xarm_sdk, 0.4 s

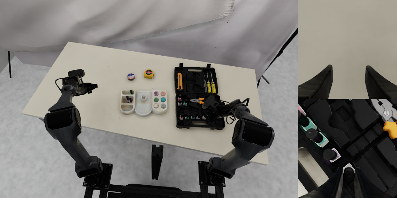R 298 -299 62, 29 30 -91, 73 -68 1, 14. L 414 386 136, 36 9 -93, 24 -97 0, 39. Camera -132 15 962, 51 1 -86, 0 -100 -2
right.set_servo_cartesian([298.3, -298.9, 61.7, 179.2, -24.7, 47.2])
right.set_gripper_position(116)
left.set_servo_cartesian([414.5, 385.5, 135.7, -179.8, -21.9, 14.0])
left.set_gripper_position(336)

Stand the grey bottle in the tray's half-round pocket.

right.set_servo_cartesian([291.6, -296.3, 94.2, 173.5, -26.7, 49.6])
right.set_gripper_position(0)
left.set_servo_cartesian([414.5, 385.5, 135.8, -179.7, -21.9, 13.9])
left.set_gripper_position(340)
